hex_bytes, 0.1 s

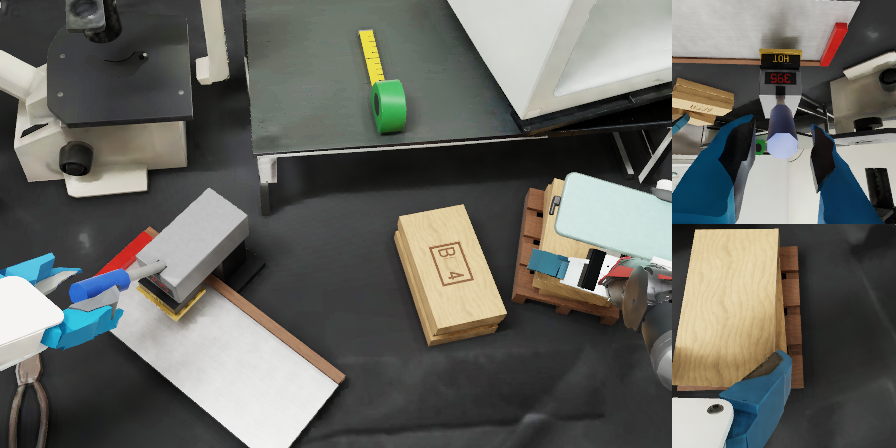R 364 848 445, 16 81 56, 96 1 -28, 94. L -215 714 346, 43 67 61, -82 0 58, 40. Camera 918, 5 85 52, 100 -6 0

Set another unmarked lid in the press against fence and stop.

8067F57EC800800800689800800800800800800AB4
